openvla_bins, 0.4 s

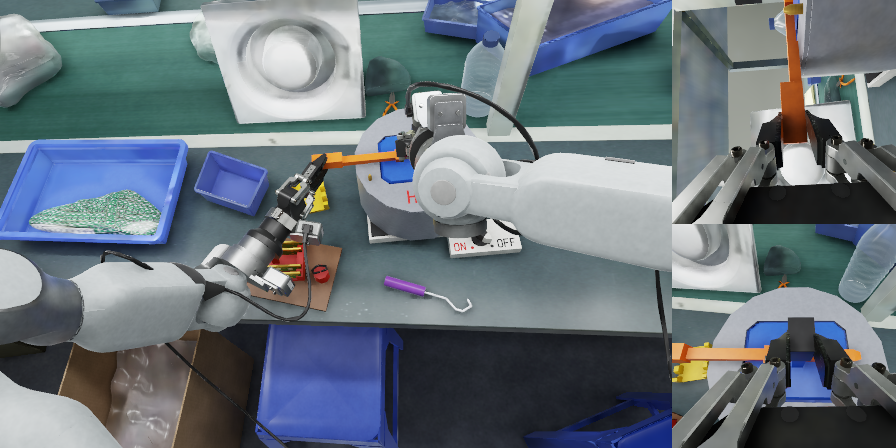R 139 -149 784, 5 -32 95, 99 -10 -8, 22. L -23 -109 843, 53 -78 32, 12 45 89, 20. Camera 850, -12 -44 -89

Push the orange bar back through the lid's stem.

128 128 128 128 128 128 0 138 127 128 128 128 128 0
